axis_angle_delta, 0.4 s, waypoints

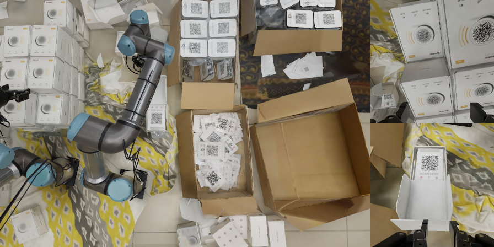R 612 -218 228, -44 -8 -90, -19 98 0, 35. L 375 263 441, 49 1 -87, 1 100 2, 88. Camera 250 -476 1529, 10 2 -100, 18 -98 0

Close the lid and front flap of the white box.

right position: 0.7 -0.9 -3.4; rotation: -0.13 0.99 0.00 5.2; gripper: 3.5
